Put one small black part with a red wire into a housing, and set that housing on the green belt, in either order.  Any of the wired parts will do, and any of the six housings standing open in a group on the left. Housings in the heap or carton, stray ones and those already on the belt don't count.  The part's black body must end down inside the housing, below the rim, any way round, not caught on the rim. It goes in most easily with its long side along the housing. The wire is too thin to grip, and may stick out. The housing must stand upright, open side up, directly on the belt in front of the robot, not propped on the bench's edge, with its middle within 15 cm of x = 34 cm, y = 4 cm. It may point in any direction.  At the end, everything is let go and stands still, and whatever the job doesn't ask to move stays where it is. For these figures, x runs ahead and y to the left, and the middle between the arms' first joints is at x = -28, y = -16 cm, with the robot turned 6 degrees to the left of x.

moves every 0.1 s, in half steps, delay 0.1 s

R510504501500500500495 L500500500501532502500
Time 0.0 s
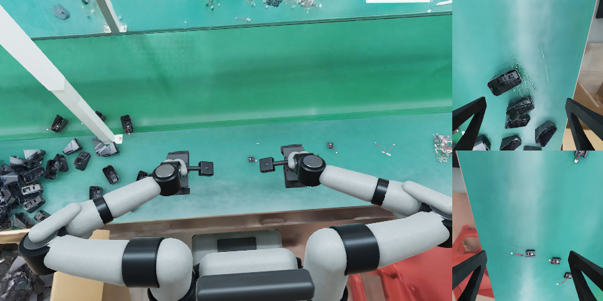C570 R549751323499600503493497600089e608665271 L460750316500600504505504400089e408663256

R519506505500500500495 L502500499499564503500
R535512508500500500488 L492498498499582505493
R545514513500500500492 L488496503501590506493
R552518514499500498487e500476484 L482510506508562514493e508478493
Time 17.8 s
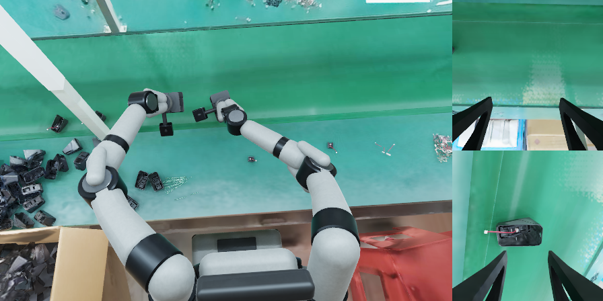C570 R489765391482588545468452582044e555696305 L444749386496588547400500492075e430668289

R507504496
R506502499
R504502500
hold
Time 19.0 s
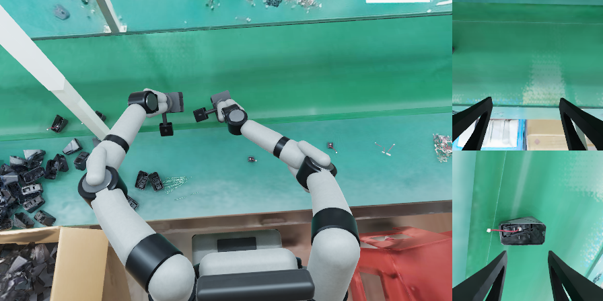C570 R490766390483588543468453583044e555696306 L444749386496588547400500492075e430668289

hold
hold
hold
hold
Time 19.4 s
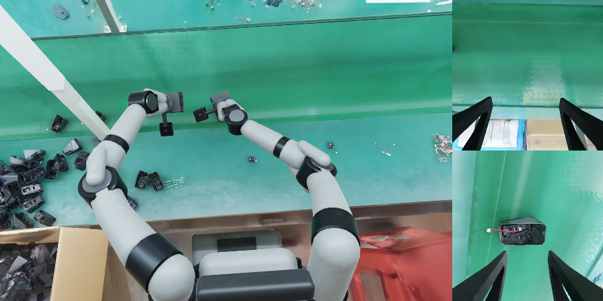C570 R490766390483589543468453583044e555696306 L444749386496588547400500492075e430668289

done
